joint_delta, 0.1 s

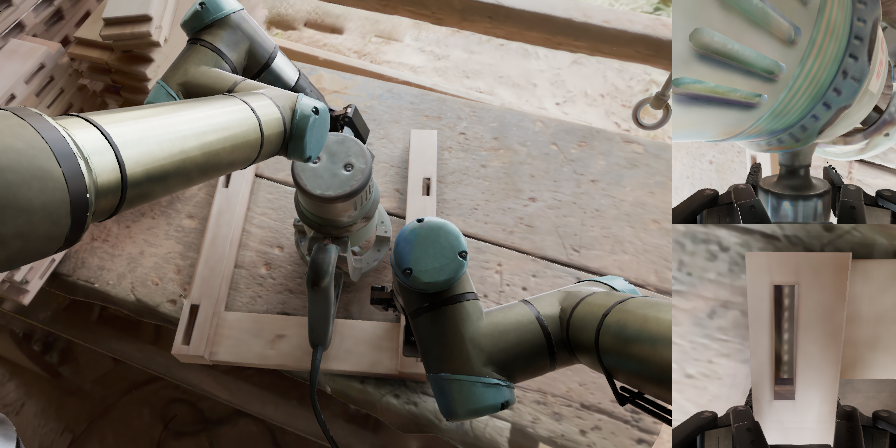R joints 113 -76 135 -160 -95 21, 373 -27 15, 20 0 -98, -3 100 0, 51. L joints 71 -65 103 -134 -127 -14, 569 90 122, -12 -59 -80, 6 80 -60, 54. Camera 71 -1 768, 50 14 -85, 14 -99 -8

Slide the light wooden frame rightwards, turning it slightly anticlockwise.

R505492494517490504460 L505497501501492506460
